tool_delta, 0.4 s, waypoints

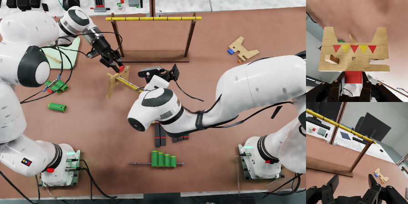R 56 725 442, 36 38 85, 86 -49 -14, 72. L -190 828 504, 61 44 -66, 44 50 74, 40. Camera 1039, -2 93 36, 100 2 0

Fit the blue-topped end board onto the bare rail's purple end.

R462572616487477537501 L503499507487496505460
